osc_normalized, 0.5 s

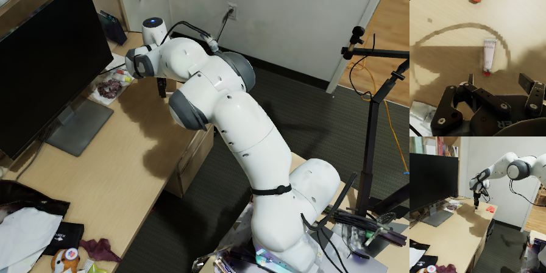R 686 -251 55, 1 0 -100, -68 74 -1, 86. Camera 8 326 1092, 33 -41 -85, -79 -61 -1

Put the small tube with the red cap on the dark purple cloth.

[0.006, 0.004, -0.117, 0.000, 0.000, 0.000, -0.93]
